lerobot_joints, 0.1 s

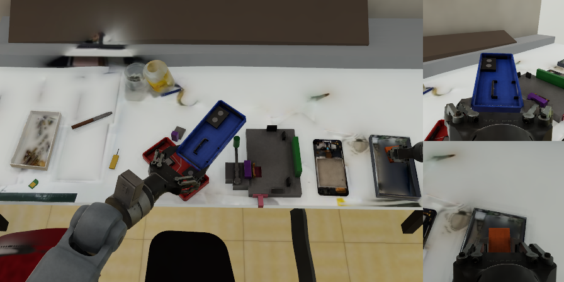R joints 26 48 -105 47 113 -22 -10, 692 -454 16, 49 6 -87, 12 -99 0, 37. L joints 42 -61 0 -86 -26 16 15, 634 59 92, 74 -58 -34, -63 -78 -4, 84. Camera 113 15 965, 54 0 -84, 1 -100 0
{"right_j1.pos": 25.6, "right_j2.pos": 47.9, "right_j3.pos": -104.7, "right_j4.pos": 47.0, "right_j5.pos": 113.1, "right_j6.pos": -22.0, "right_j7.pos": -10.2, "right_grip.pos": 36, "left_j1.pos": 42.0, "left_j2.pos": -61.3, "left_j3.pos": 0.5, "left_j4.pos": -86.0, "left_j5.pos": -26.0, "left_j6.pos": 16.5, "left_j7.pos": 15.0, "left_grip.pos": 81}

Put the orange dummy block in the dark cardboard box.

{"right_j1.pos": 25.2, "right_j2.pos": 48.2, "right_j3.pos": -104.6, "right_j4.pos": 46.6, "right_j5.pos": 113.2, "right_j6.pos": -21.8, "right_j7.pos": -10.3, "right_grip.pos": 0, "left_j1.pos": 42.0, "left_j2.pos": -61.3, "left_j3.pos": 0.5, "left_j4.pos": -86.0, "left_j5.pos": -26.0, "left_j6.pos": 16.5, "left_j7.pos": 15.0, "left_grip.pos": 42}
